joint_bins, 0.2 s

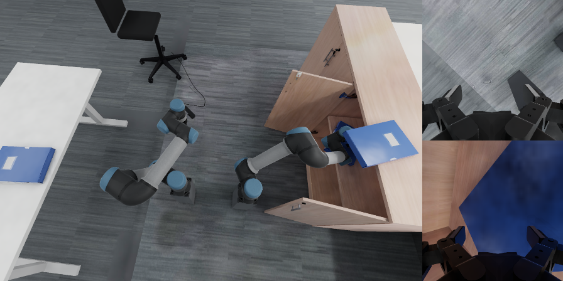R joints -246 -44 77 -164 -91 91, 473 -993 514, 25 -61 -75, -30 69 -66, 85. L joints -205 -117 117 -90 -89 17, 329 245 686, 1 1 -100, -67 -74 -1, 85. Camera -269 -6 1855, 41 4 -91, 11 -99 0

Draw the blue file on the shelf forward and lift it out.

127 136 114 138 130 127 255 128 128 128 128 128 128 255
